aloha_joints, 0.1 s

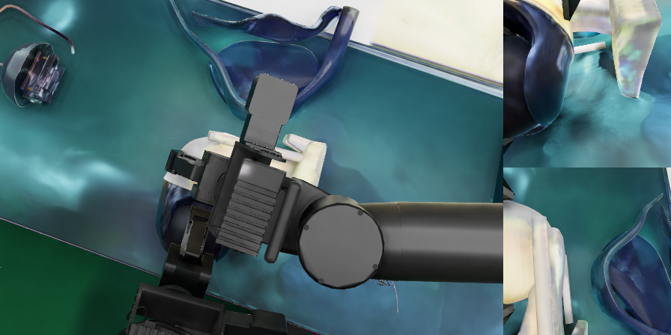R joints -42 -16 91 -101 -117 -18 -72, 331 103 102, 32 21 -93, -26 -92 -30, 95. L joints 38 21 -29 -120 -100 22 -35, 260 136 66, 70 -7 -72, -67 31 -68, 86. Camera 175 61 920, 19 0 -98, -1 -100 0
[0.671, 0.367, -0.505, -2.100, -1.742, 0.380, -0.609, 0.81, -0.728, -0.276, 1.587, -1.766, -2.041, -0.321, -1.248, 0.89]

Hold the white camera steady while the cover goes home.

[0.654, 0.370, -0.514, -2.084, -1.733, 0.393, -0.607, 0.42, -0.728, -0.276, 1.588, -1.763, -2.045, -0.318, -1.249, 0.50]
